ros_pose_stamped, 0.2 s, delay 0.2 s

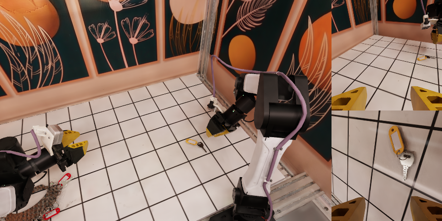R 270 -352 90, 7 60 -80, 19 -79 -58, 44. L 347 92 193, 40 -91 -13, -91 -41 1, 41. Camera -121 1 719, 65 -27 -71, -39 -92 0
right_pose: {position: {x: 0.2697, y: -0.3519, z: 0.0902}, orientation: {x: -0.944, y: -0.078, z: -0.063, w: 0.313}}
right_gripper: {position: 0.0441}
left_pose: {position: {x: 0.3471, y: 0.0923, z: 0.1928}, orientation: {x: 0.631, y: -0.407, z: 0.553, w: 0.362}}
left_gripper: {position: 0.0410}

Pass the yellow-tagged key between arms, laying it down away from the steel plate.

right_pose: {position: {x: 0.2737, y: -0.3508, z: 0.1011}, orientation: {x: -0.943, y: -0.083, z: -0.077, w: 0.312}}
right_gripper: {position: 0.0453}
left_gripper: {position: 0.0422}
